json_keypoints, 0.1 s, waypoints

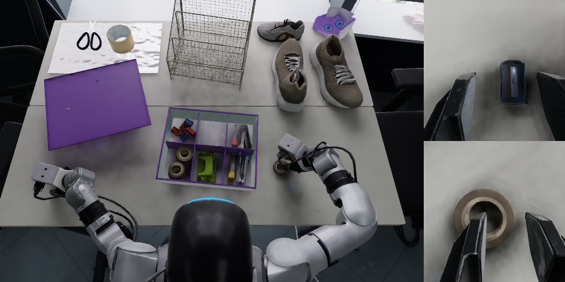R 306 -229 16, 24 35 -91, 80 -60 -2, 28. L 230 462 15, 13 73 -67, 98 -17 0, 45. Camera -2 7 851, 41 -1 -91, 1 -100 1
{"right": {"points": [277.7, -270.8, 124.3, 287.0, -214.3, 16.2, 325.3, -243.0, 15.1]}, "left": {"points": [214.9, 374.5, 94.8, 262.0, 456.9, 14.5, 198.2, 468.1, 14.7]}}

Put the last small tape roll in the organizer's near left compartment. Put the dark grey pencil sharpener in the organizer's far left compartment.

{"right": {"points": [278.7, -269.7, 123.7, 288.4, -213.7, 15.5, 325.9, -241.6, 14.5]}, "left": {"points": [217.9, 372.3, 93.3, 265.7, 455.1, 13.7, 201.3, 466.9, 14.3]}}
